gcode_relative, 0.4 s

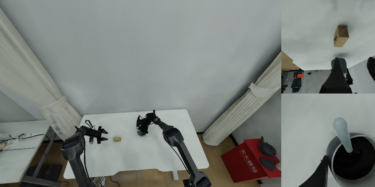R 454 -24 94, -3 33 -94, 100 -1 -3, 89. L 397 299 130, 9 -61 -79, 99 9 5, 51. Camera -43 17 1117, 68 -4 -73, -8 -100 -1

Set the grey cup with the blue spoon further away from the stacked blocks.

T1 G91 G1 X30.3 Y-36.7 Z-1.0 A0.0 B-0.1 C-15.0 S72.3
T2 G91 G1 X0.0 Y0.0 Z0.0 A0.0 B0.0 C0.0 S51.0
